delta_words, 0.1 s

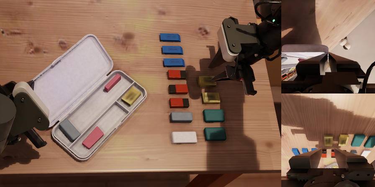R 256 651 404, -40 92 -2, 8 2 -100, 31. L -114 623 327, 23 46 86, -60 -63 49, 2. Camera 696, 13 88 46, 99 -15 0

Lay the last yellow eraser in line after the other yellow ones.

R left 2 near 3 tipnear 1 tipleft 1 close 1 L right 0 tipaway 0 close 2
